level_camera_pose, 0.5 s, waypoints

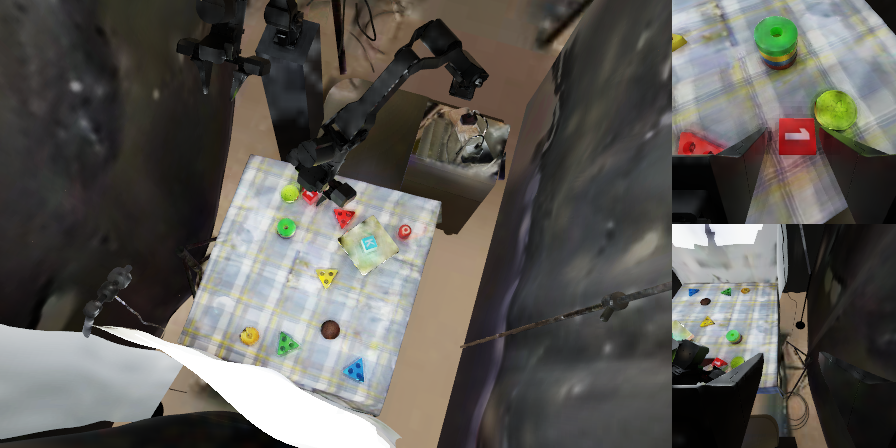R -248 1048 612, -23 65 -72, -95 1 31, 54. L -63 1308 472, -39 83 -41, -73 0 69, 51. Camera 1327, 0 96 29, 100 0 0
R438762403477565428405501531054 L484827368461583459427500569051

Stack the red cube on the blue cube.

L484827368460582460428499570000
